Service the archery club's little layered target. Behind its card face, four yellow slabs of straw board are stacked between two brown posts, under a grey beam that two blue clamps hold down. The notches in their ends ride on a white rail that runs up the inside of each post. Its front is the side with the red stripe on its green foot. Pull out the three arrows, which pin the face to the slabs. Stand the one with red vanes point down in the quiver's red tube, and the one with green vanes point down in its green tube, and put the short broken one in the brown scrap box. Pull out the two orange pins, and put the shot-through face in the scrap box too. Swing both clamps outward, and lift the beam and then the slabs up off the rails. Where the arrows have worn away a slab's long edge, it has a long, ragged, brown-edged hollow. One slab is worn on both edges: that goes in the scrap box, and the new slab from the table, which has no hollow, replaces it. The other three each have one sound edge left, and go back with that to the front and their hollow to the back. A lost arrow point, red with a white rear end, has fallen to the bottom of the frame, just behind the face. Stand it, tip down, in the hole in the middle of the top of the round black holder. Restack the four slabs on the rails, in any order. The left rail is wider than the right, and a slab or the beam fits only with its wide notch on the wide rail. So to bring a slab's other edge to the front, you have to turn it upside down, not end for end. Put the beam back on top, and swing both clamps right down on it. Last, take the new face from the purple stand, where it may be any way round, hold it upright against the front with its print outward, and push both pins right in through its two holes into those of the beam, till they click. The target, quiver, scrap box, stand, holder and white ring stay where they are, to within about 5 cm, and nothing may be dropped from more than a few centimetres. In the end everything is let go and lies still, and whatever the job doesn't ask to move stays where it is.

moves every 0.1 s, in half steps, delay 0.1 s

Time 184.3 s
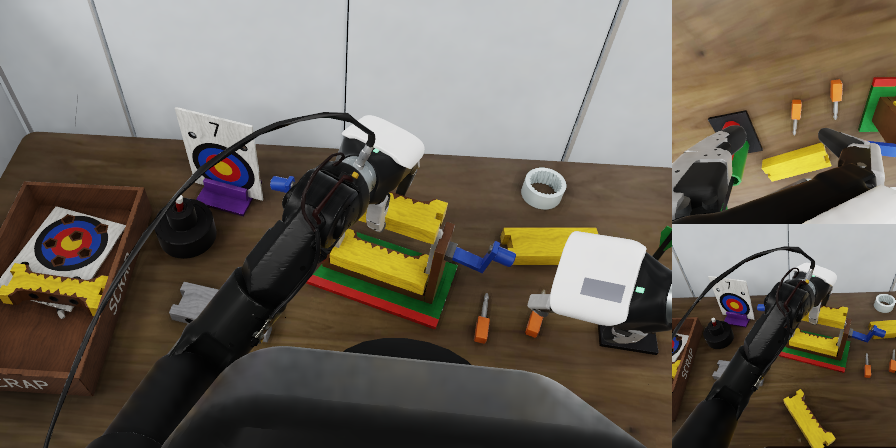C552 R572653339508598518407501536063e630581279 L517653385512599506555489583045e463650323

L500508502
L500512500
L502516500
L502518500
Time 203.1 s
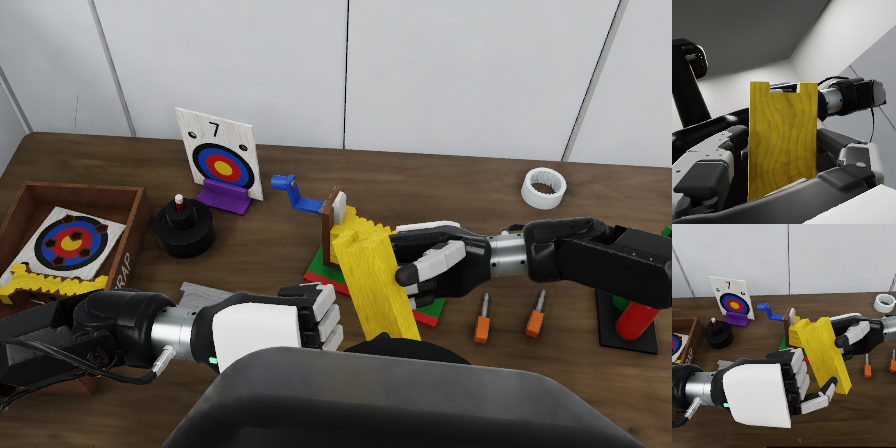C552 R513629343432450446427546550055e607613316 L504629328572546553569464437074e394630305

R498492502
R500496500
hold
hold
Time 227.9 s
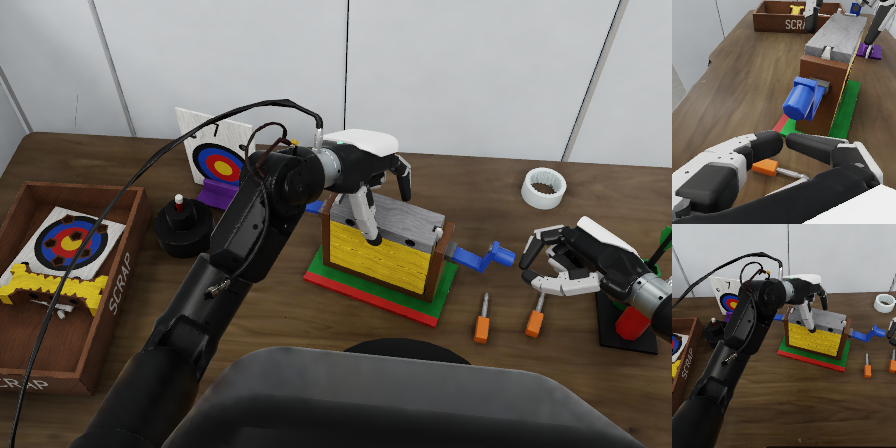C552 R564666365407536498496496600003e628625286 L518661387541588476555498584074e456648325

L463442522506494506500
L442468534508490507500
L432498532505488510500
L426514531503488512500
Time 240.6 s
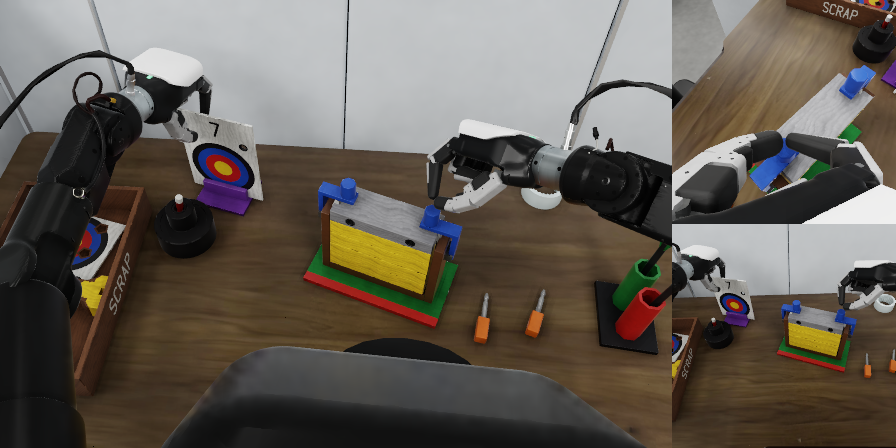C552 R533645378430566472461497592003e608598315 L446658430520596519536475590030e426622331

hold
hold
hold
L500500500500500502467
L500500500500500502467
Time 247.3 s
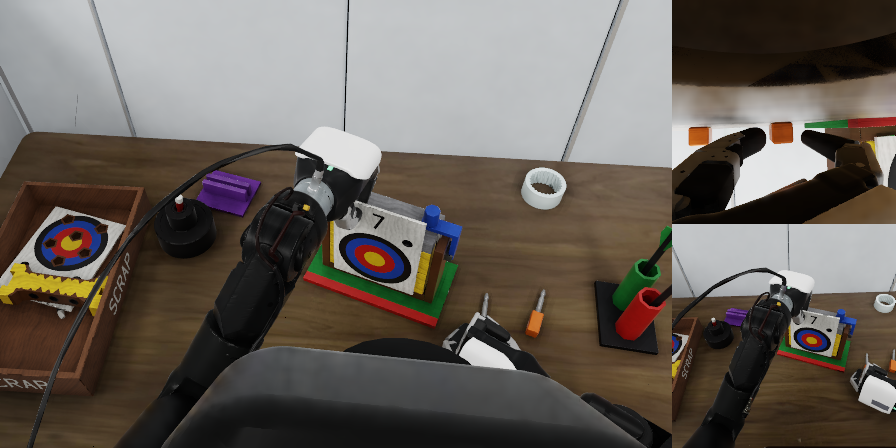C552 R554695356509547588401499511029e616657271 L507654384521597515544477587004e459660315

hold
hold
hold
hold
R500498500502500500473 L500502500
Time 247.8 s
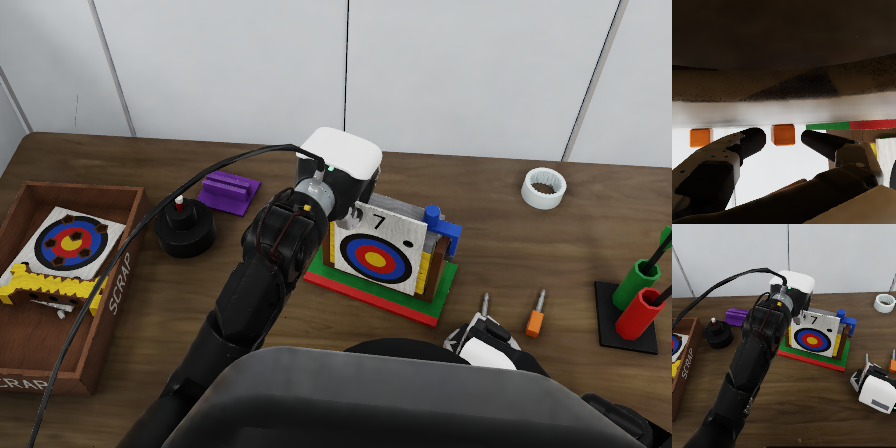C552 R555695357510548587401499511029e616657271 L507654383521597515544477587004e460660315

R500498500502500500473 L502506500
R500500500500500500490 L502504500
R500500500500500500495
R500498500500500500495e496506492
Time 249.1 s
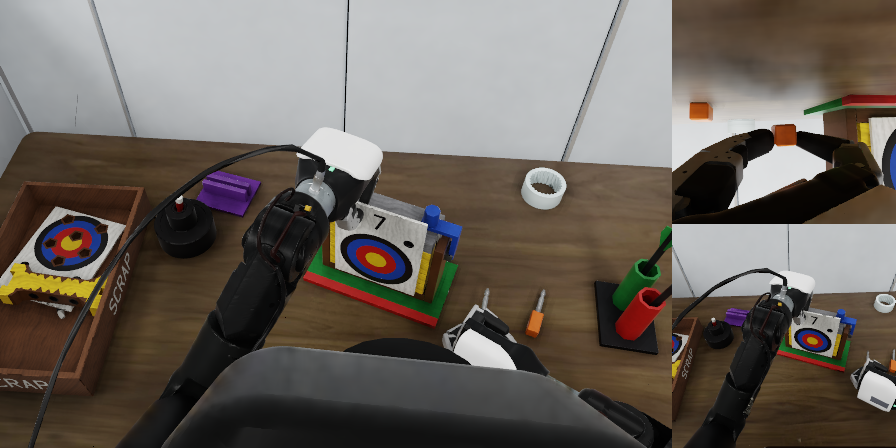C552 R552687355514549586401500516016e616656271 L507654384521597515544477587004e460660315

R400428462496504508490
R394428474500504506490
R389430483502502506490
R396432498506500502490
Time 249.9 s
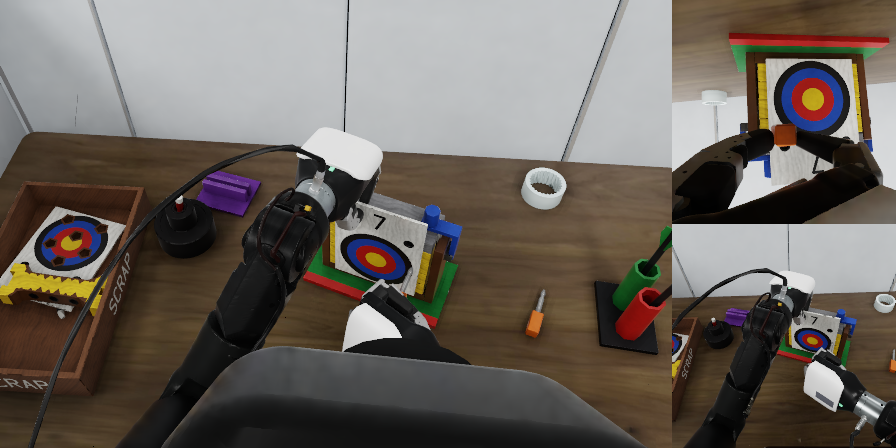C552 R521667351520549585403498524016e597664291 L507654384521597515544477587004e460660315

R493484514e504468538
R503496514e518460535
R511498519
R511498519
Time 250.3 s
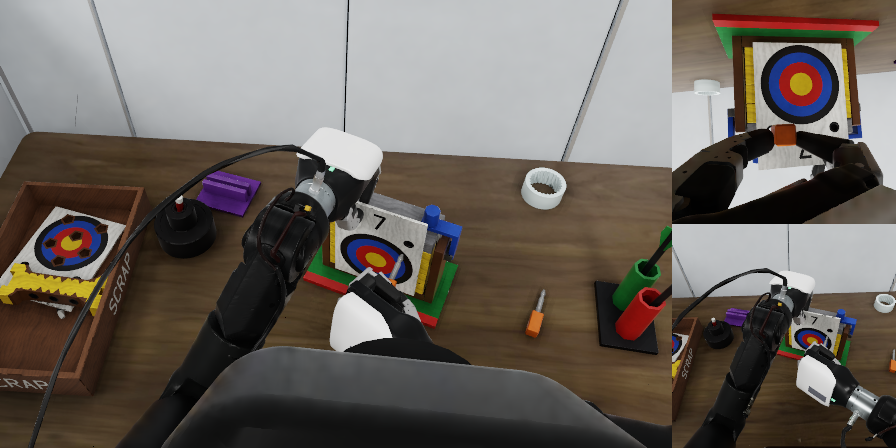C552 R517662353521546586403499524016e595659299 L507654384521597515544477587004e460660315

R509498511
R504498506e507484512
Re505486510
R502498504
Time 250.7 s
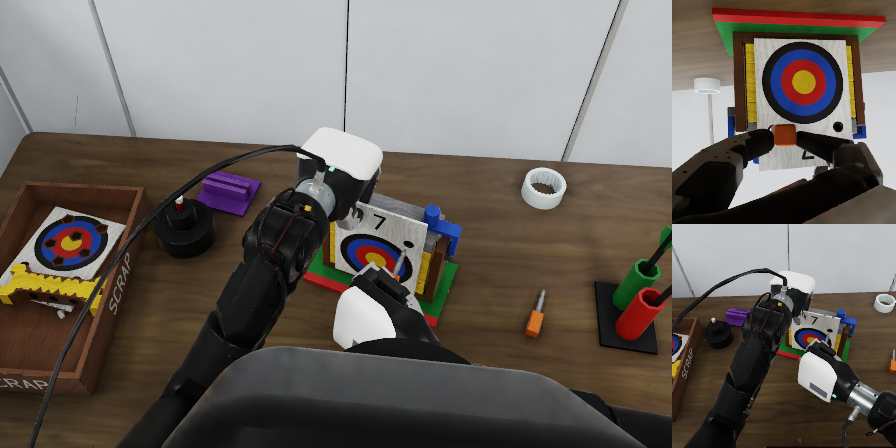C552 R518662355521546586403499524016e596657301 L507654384521597515544477587004e460660315

R504500504
R504500502
hold
hold
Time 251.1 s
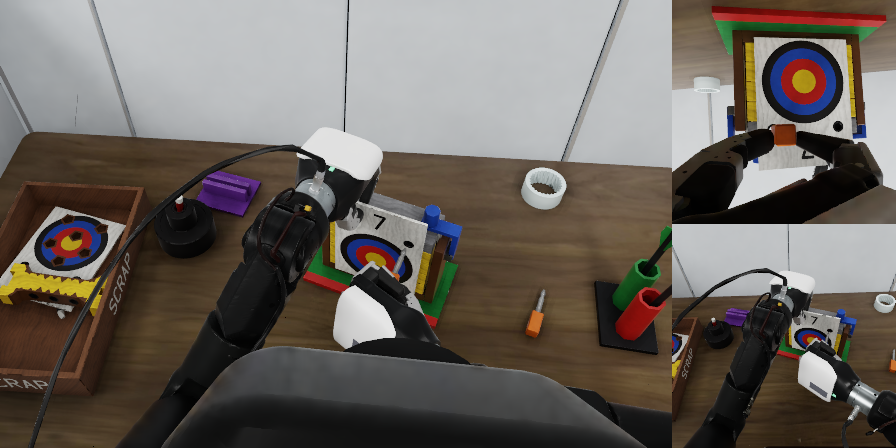C552 R518662355521545586403499524016e597656302 L507654384521597515544477587004e460660315

hold
hold
R502502504
R504502508498502500490
R505500510
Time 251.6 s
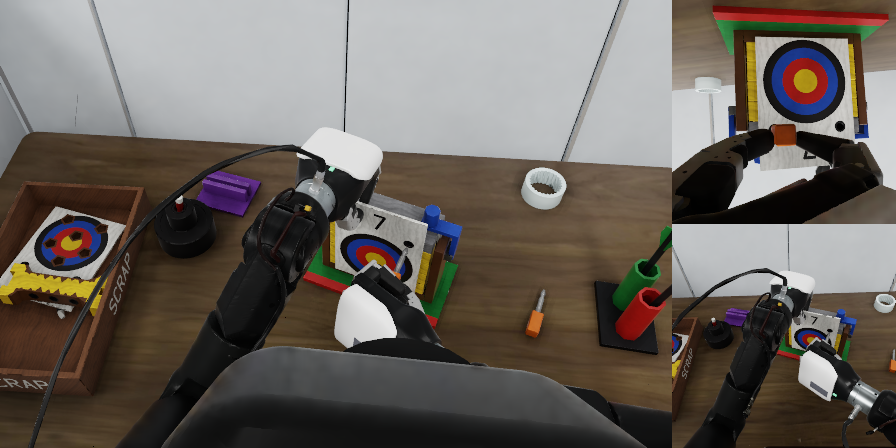C552 R519662355522546586403499525016e597655302 L507654384521597515544477587004e460660315

R503498512e507480514
R505496512e509478515
R507498512
R507500514
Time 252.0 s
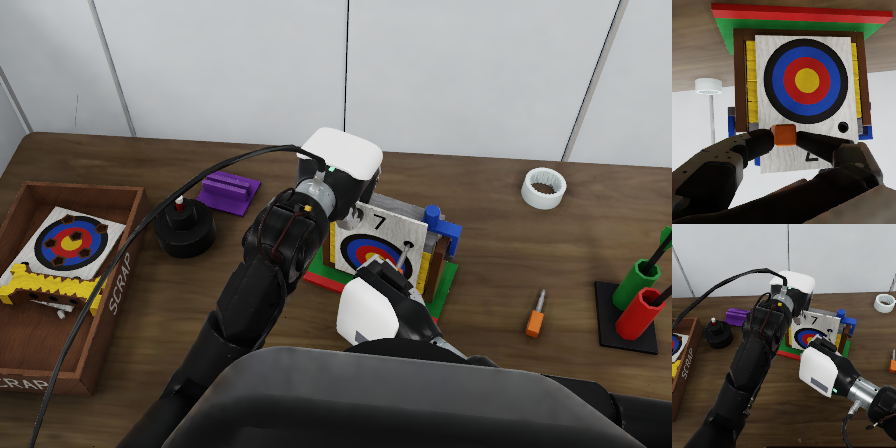C552 R520662357522546586403499526016e598653304 L507654384521597515544477587004e460660315

R507500514
R507498516
R507498516
R507498514
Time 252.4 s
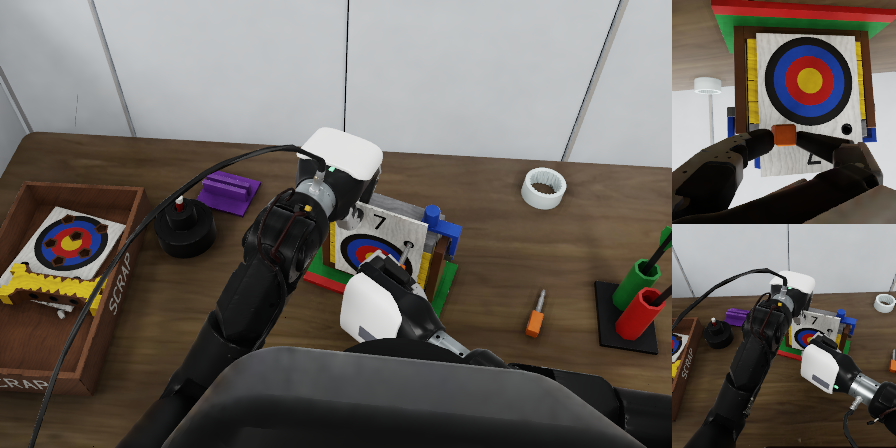C552 R520662359522547586403500525016e599651304 L507654384521597515544477587004e460660315

R504498508
R502498504
hold
hold
hold
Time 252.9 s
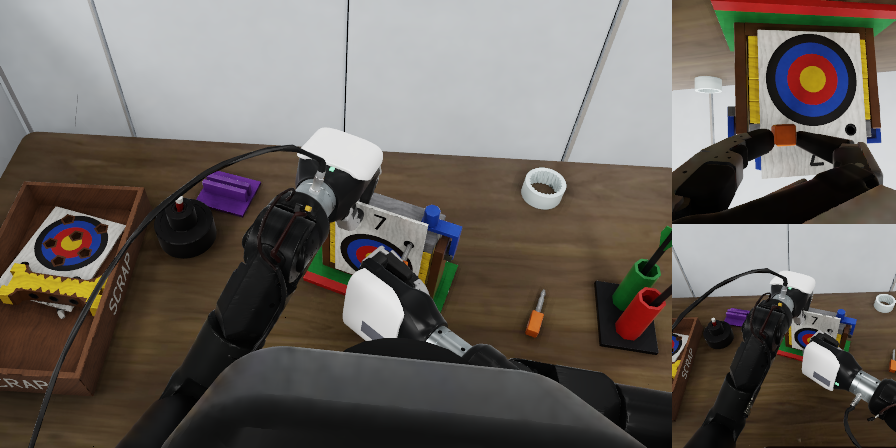C552 R521662360523546586403500526016e599651304 L507654384521597515544477587004e460660315

R502498506
R507498510
R507498512
R509498513
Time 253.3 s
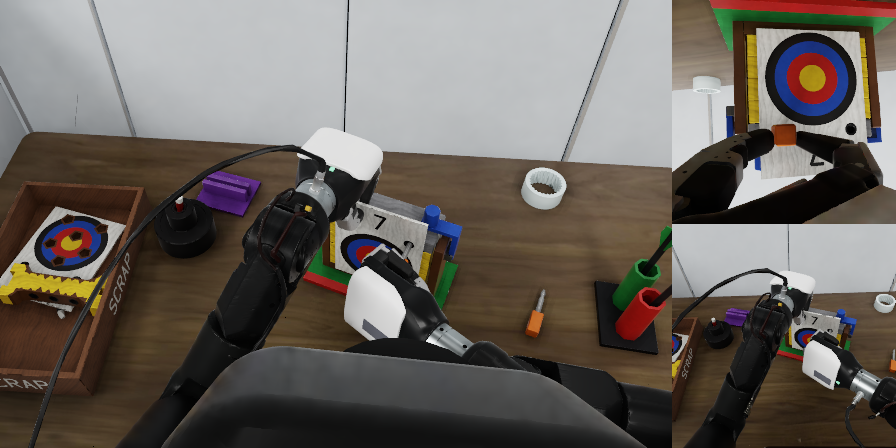C552 R522662361522547586403500525016e600650304 L507654384521597515544477587004e460660315

R511498515
R509498513
R509498513
R509498515
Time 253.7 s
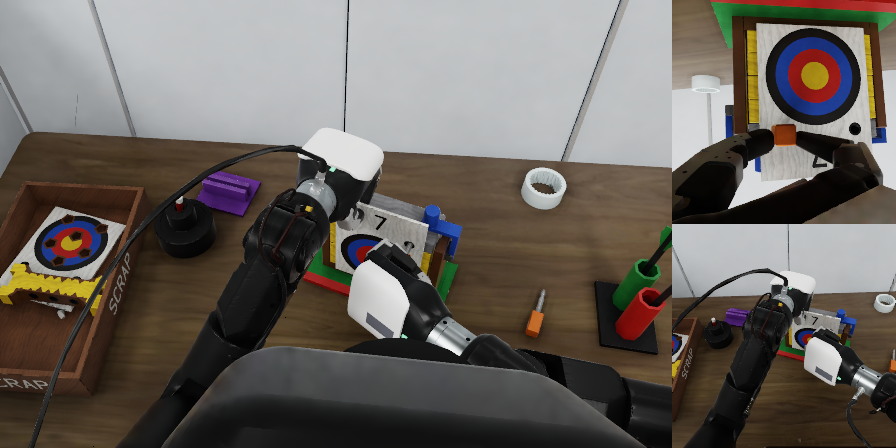C552 R523662363522547586403500525016e601649304 L507654383521597515544477587004e460660315

R509498511
R509498513
R509498515
R509496513
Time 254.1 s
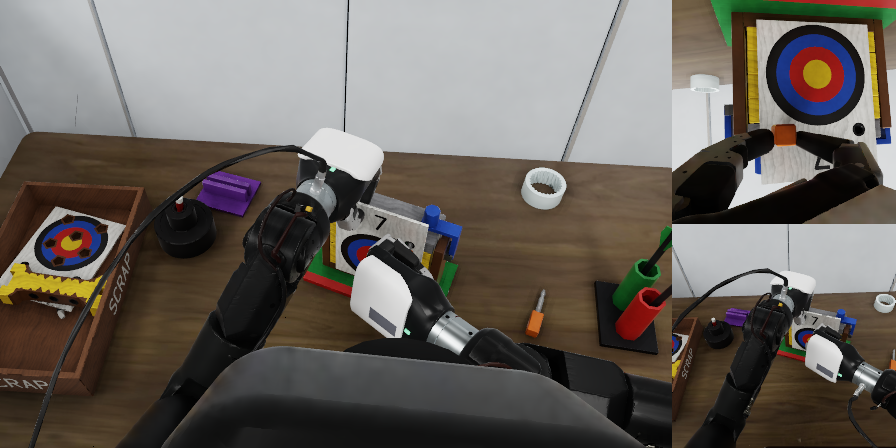C552 R524662365522547586403500525016e601648304 L507654383521597515544477587004e460660315

R509496513
R509498515
R509498513
R506498508
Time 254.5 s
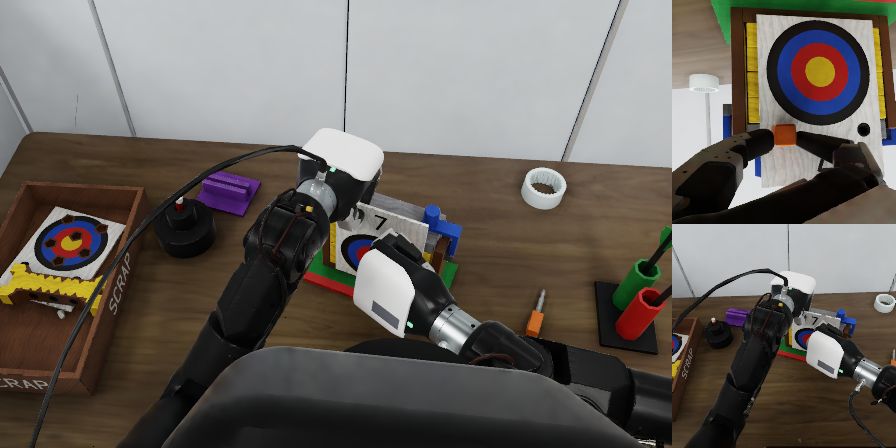C552 R524663367522547585403500525016e602648305 L507654383521597515544477587004e460660315

R502498504
R502498504
R502498504
R502498502
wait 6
R502498504
R504498508
R504498506
R504498506
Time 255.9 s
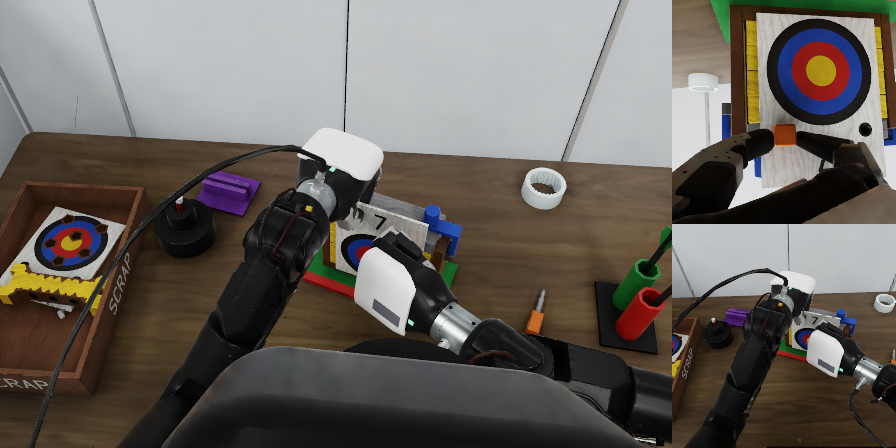C552 R525662367522547586403500525016e602647305 L507654384521597515544477587004e460660315

R504498506
R504498506
R504498506
R504498506
R504498506
R504498504
R504498504500502500525 L500500500493500486500
R504500506500502500525 L500500500484500475500
R504498506500502500516 L500500500480500467500
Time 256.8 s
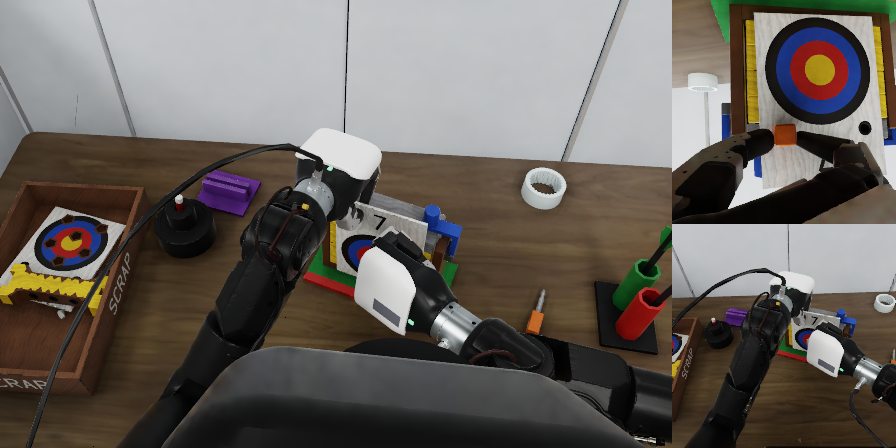C552 R525662368522547586403500525022e602647305 L507655383525596512543478588004e460661315

R498504496498498500505 L498498502482498467500
R482508465 L502492502484498465500
R472506442 L504492500482498465500
R490486442497492512500 L506492500482498465500
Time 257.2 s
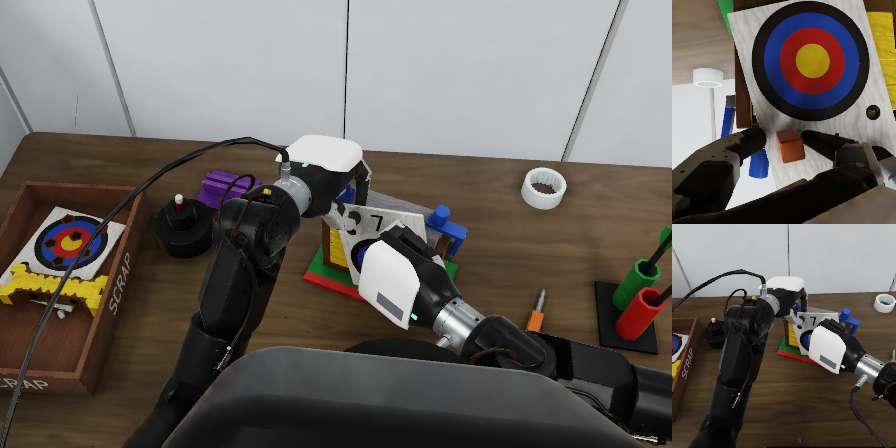C552 R526661367525545586404499528029e603647304 L507657383544590500538482591004e459662314

R513466457495486524500 L506492500482498465500
R555476483497492522500 L506492500491500477500
R576498495499500512500 L506492500497500488500
R580520497496502506500 L506492500
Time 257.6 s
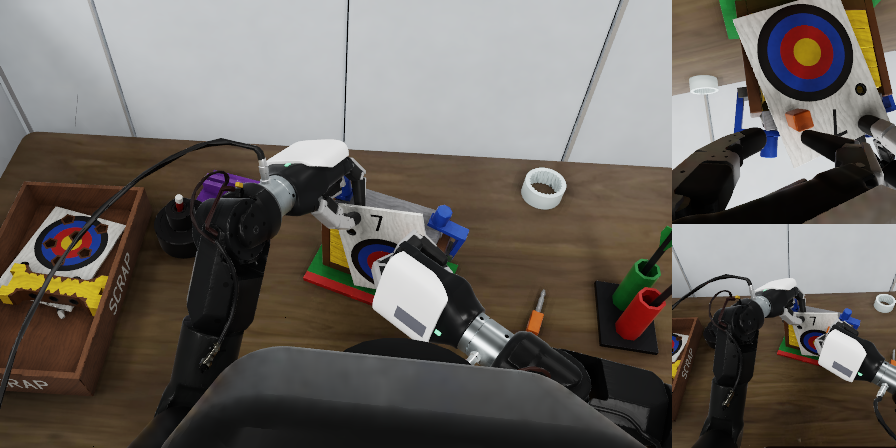C552 R530656361513548587403488521029e610646298 L507657383558581492534485593004e460663312

R576536497 L506492500
R574544496498504498500e536506434 L506492500
R572552494496506496500e528512434 L506492500
R544538493496504498500 L506492500
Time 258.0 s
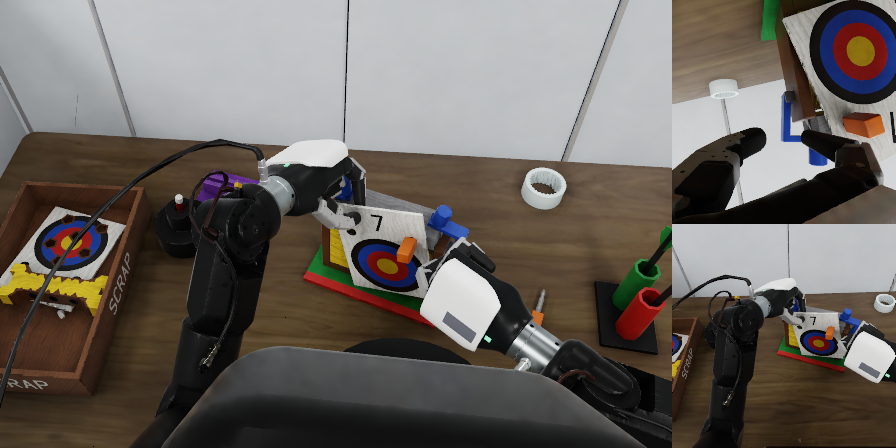C552 R543661361513549586404486523029e619644287 L507657383559581492534485593004e460663312

R544540493496502496500 L504494500
R548544495500500496500 L504494500
R562554494498502494500e515510449 L504496500
R544542495496504494500e506516460 L504496498
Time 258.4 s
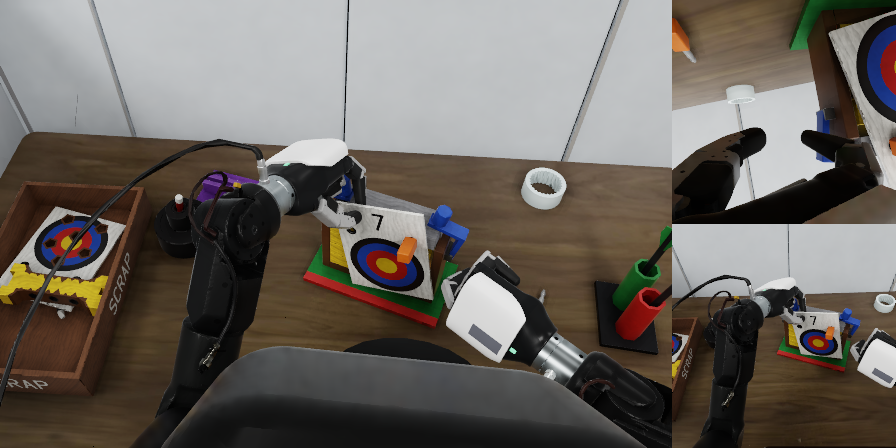C552 R552667361516548586404488524029e622644280 L507656383559580492534484593004e460663312

R542542491496502494500 L502498498
R546550491498500494500 L502498500
R554556491498500492500
R544544493498502494500
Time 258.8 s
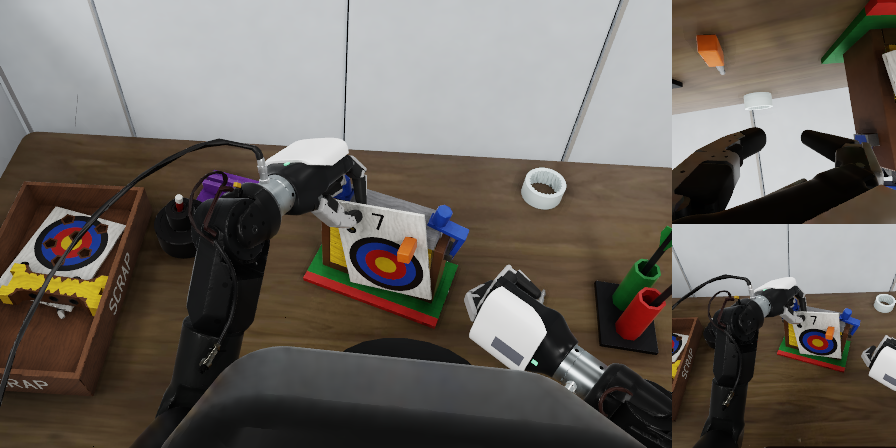C552 R561675360519548586404492526029e623646274 L507656383560580492534484593004e461663312

R532534492498500494500e496518468
R526530492e494524468
R526534492496502498500
R522532493496502496500
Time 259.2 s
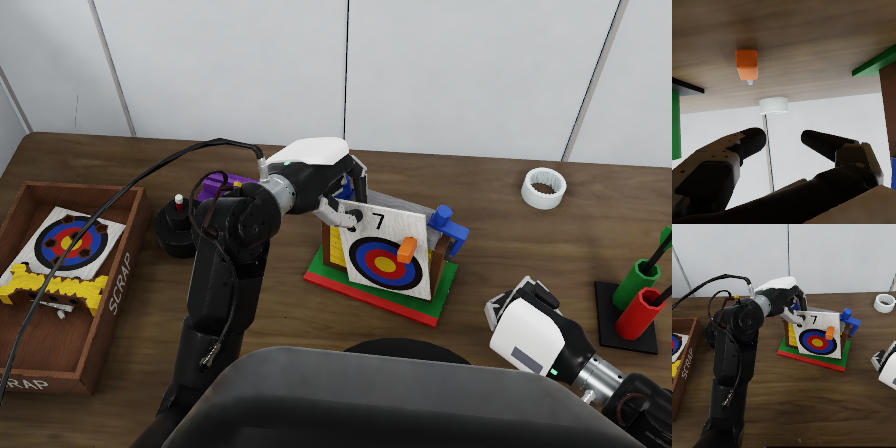C552 R568680360522547585404496527029e624648269 L507656383560580492534484593004e461663312

R514524493
R510518493
R508514494500498498500e493518482
R508514494e491520481
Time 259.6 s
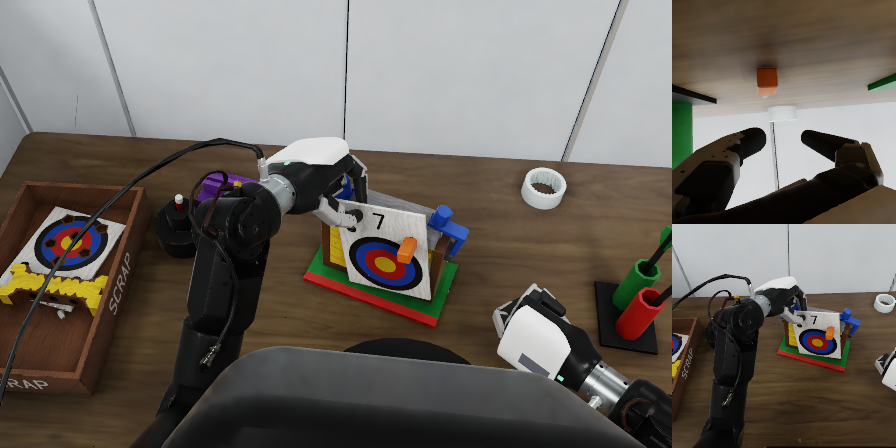C552 R572683360523547585404498527029e623648267 L508656383560580492534484593004e461663312

R508518494
R508520494
R504514496
R498508496
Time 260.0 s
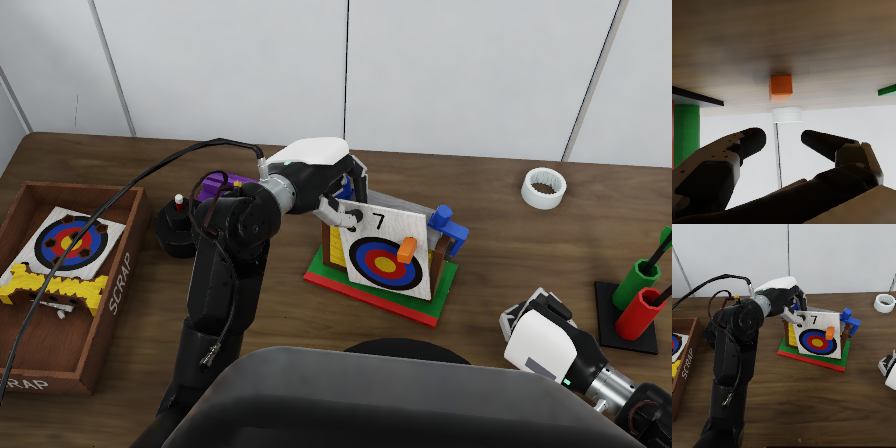C552 R574686359524547585404499527029e623650265 L508656383560580492534484593004e461663312

R494504496
R494502496
R494502496
R494502496
R494502496
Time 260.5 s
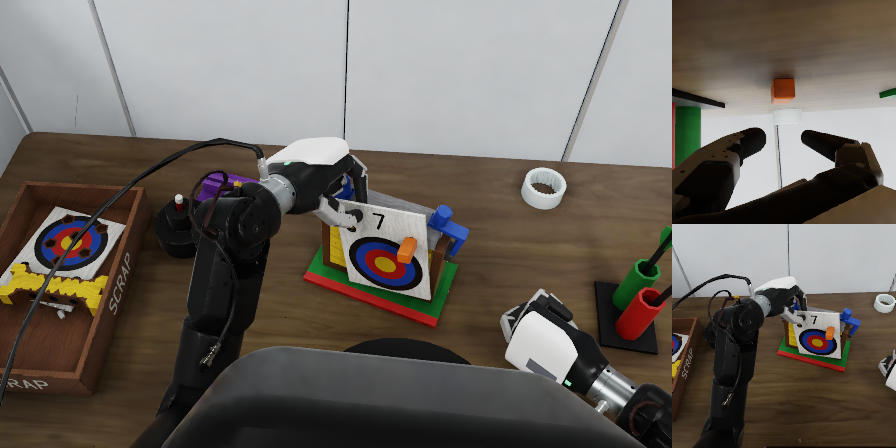C552 R574686359524547585404500527029e623650265 L508656383560580492534484593004e461663312

R496502498
hold
hold
hold
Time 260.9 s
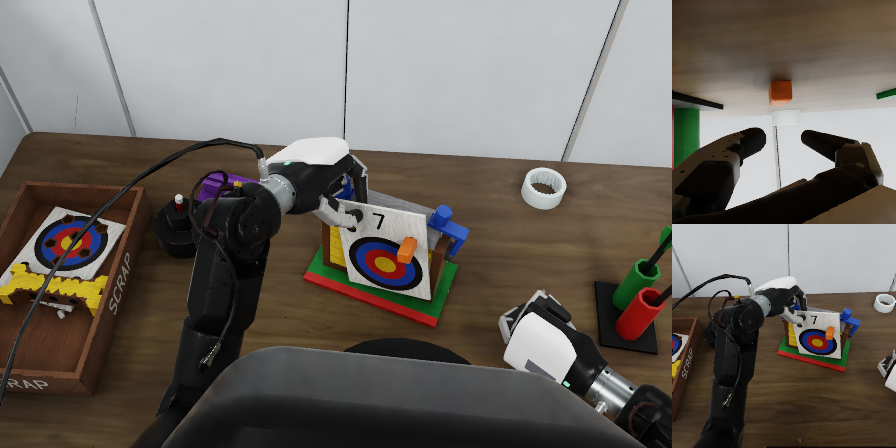C552 R574686359523548585404499527029e622651265 L508656383560580492534484593004e461663312

hold
R500516500 L500498498502500504500
R498528498 L502496498502500508500
R500536498 L502494498503500510500
R500530496 L502494500502500508500
R500524498e483524489 L500494500504500508500
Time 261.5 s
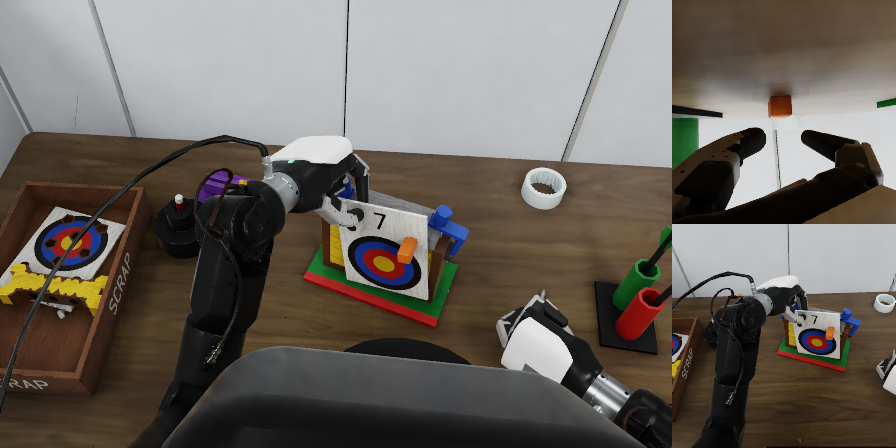C552 R574690359523547585404499527029e621653264 L508655383557582493535484592004e461662313

R502520500e481526487 L500494500504500508500
R502522500 L500494498504500508500
R504522500 L500494498502498508500
R504516498 L500496500502498506500
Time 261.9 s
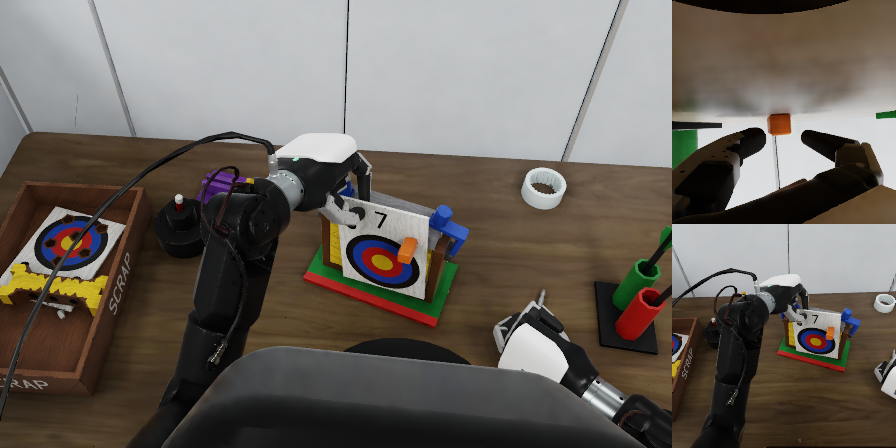C552 R573693359523547585404498526029e618657263 L508654383553584495535483592004e461661314

R502510498 L502494500505500510500
R502504500e491512491 L502490498505500514500
Re492512493 L502492498505500510500
L500496500
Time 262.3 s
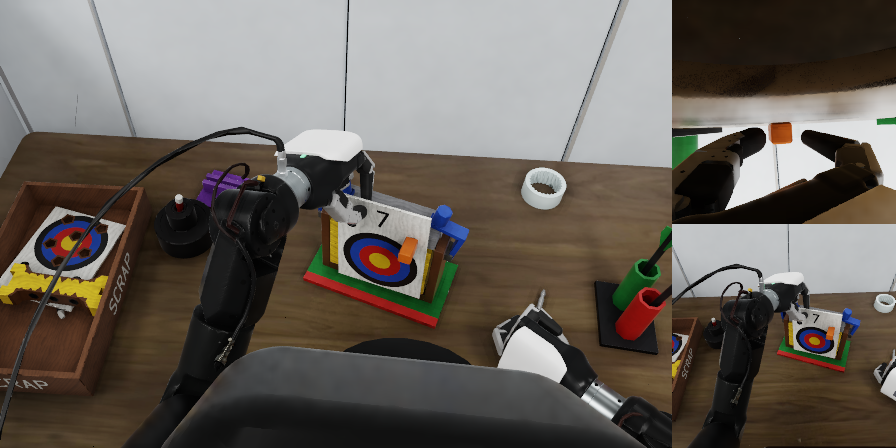C552 R573695359523547585404499526029e617658262 L509653383548588497536483592004e461660315

R502504500
hold
R502502498498500498473
R502502498500500498473
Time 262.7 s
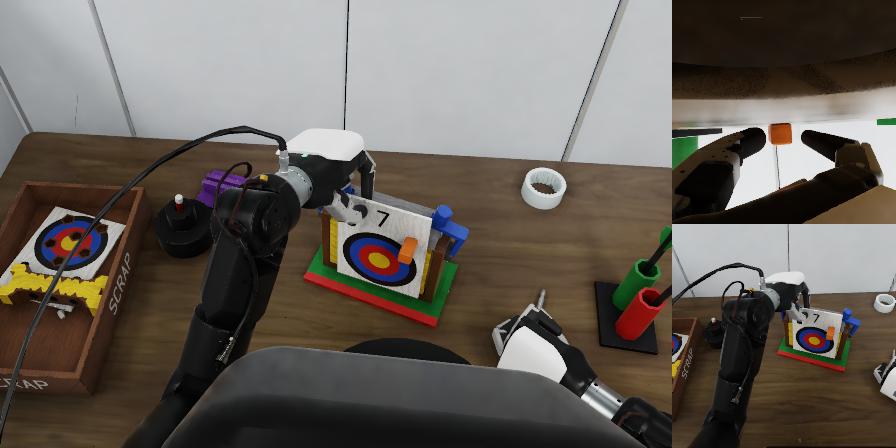C552 R573695359523547585404499526025e616659262 L509653383547588497536483592004e462660315

R500502498500500498490
R500502498500500500495
R500500498500500500495
R500500500500500500495
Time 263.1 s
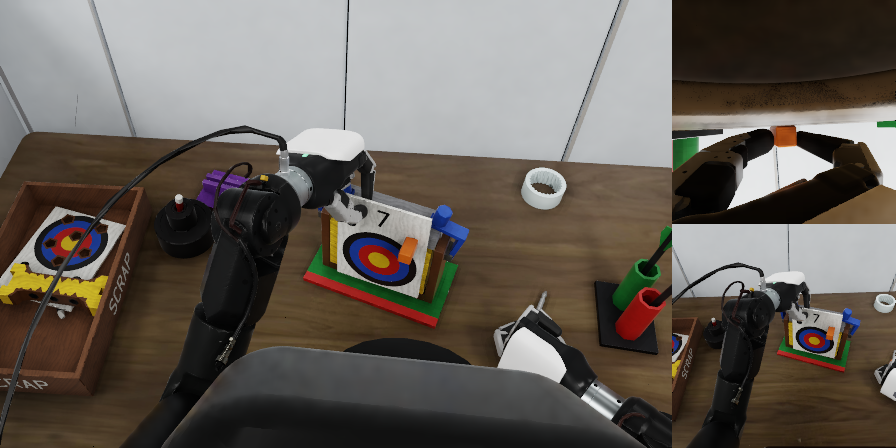C552 R573695359523547585404499526016e616659262 L509653383547588497537483592004e461660315

L498502498504500500500
L498506498508502500500
L496510496510502499500
L496512496508502498500
L496512496
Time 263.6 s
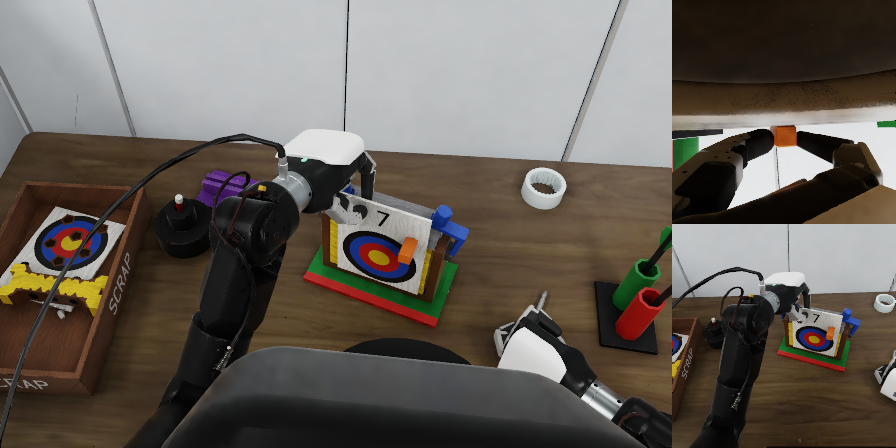C552 R573695358523547585404499526016e616659262 L509652383548588501537478590004e461661314

L498510498
L498508500
L498504500
L498504500
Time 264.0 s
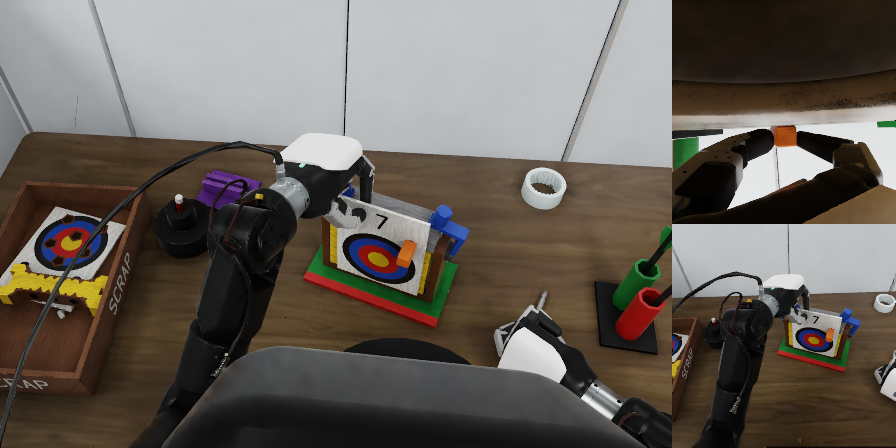C552 R573695358523547585404499526016e616659262 L508653382549587503537476590004e460663312

L498504500
L500504500
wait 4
R494474498502500502490
R486448497504502502490 L500502500
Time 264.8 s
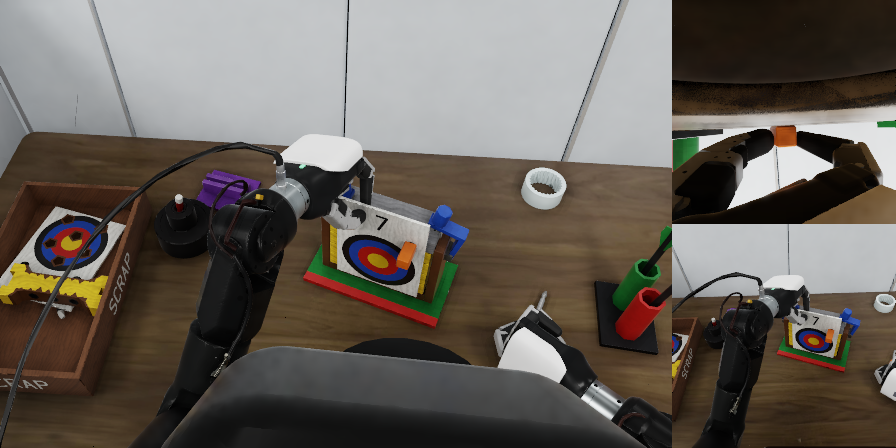C552 R573695358523547585404499526016e617659262 L508654382548588502538477590004e460663312

R461442492508500507490
R441452488513500513490
R433468484511500515490
R427476478509498517490
